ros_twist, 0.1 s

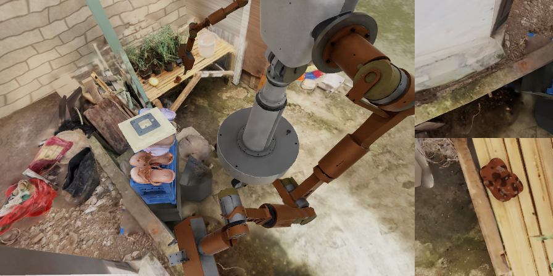R 298 -639 139, 31 -10 -95, 5 -99 12, 84. L 674 527 560, 57 -5 -82, -8 -100 1, 83. Base. Camera 601 584 1300, -19 -47 -86, -93 37 0

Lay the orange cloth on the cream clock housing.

right_twist: {linear: {x: 0.040, y: -0.055, z: -0.087}, angular: {x: -0.22, y: 0.36, z: 1.05}}
right_gripper: {position: 0.084}
left_twist: {linear: {x: 0.000, y: 0.000, z: 0.000}, angular: {x: 0.00, y: 0.00, z: 0.00}}
left_gripper: {position: 0.084}
cmd_vel: {linear: {x: 0.000, y: 0.000}, angular: {z: 0.00}}
